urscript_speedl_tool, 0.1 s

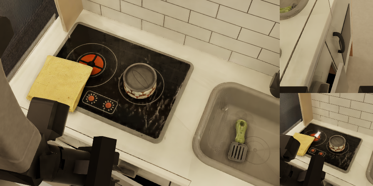R -49 655 174, 79 62 3, -14 21 -97, 16. Camera 675, 0 88 47, 100 0 0

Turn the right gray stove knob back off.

speedl(in_tool([-0.013, 0.007, 0.012, 0.00, 0.00, 0.00]), a=5)
rq_move(199)
